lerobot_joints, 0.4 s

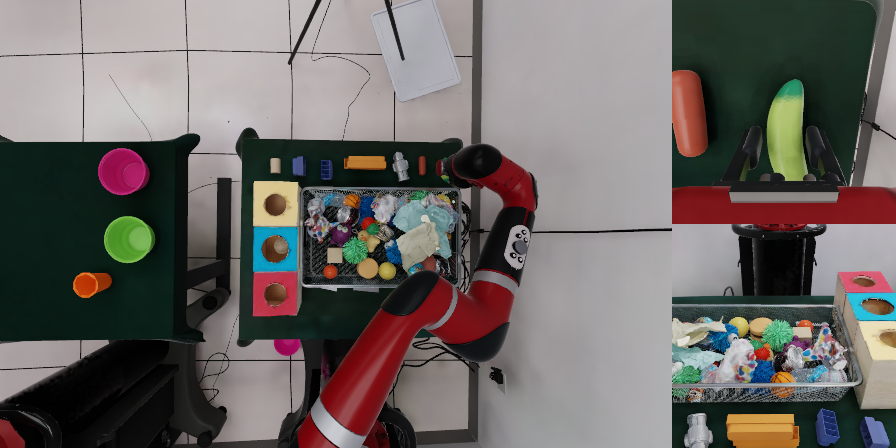R joints -35 8 9 15 -9 62 67, 813 -340 24, 10 -3 -99, 1 -100 4, 34. Camera 628 50 1036, 1 -2 -100, -2 -100 2
{"j1.pos": -34.9, "j2.pos": 8.1, "j3.pos": 9.1, "j4.pos": 15.4, "j5.pos": -9.0, "j6.pos": 61.8, "j7.pos": 67.0, "grip.pos": 73}

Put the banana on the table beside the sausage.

{"j1.pos": -35.1, "j2.pos": 3.1, "j3.pos": 7.9, "j4.pos": 22.3, "j5.pos": -7.6, "j6.pos": 60.0, "j7.pos": 67.3, "grip.pos": 73}
